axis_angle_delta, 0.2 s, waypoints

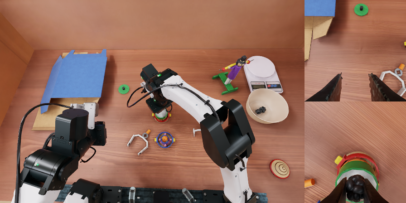R 353 16 74, 7 7 -99, 60 -80 -2, 20. L 226 223 208, 64 0 -77, 0 -100 0, 33. Camera 49 6 752, 44 5 -90, 3 -100 -4

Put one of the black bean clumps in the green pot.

right position: 0.0 -0.4 -0.7; rotation: -1.00 0.05 0.04 1.3; gripper: 0.8
left position: 0.0 0.0 0.0; gripper: 3.3
